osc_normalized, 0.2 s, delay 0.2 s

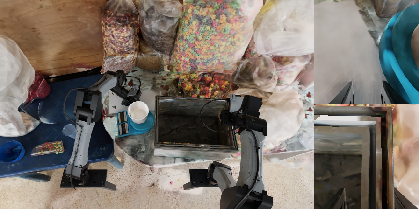R 253 -363 183, 54 0 -84, -1 -100 -1, 47. L 399 65 16, -31 -73 -61, -95 26 17, 29. Camera -96 -22 943, 47 -2 -88, 0 -100 2

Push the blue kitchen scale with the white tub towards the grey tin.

[0.000, 0.000, 0.000, 0.000, 0.000, 0.000, 0.05, 0.000, 0.000, -0.004, -0.003, -0.001, -0.009, 0.39]
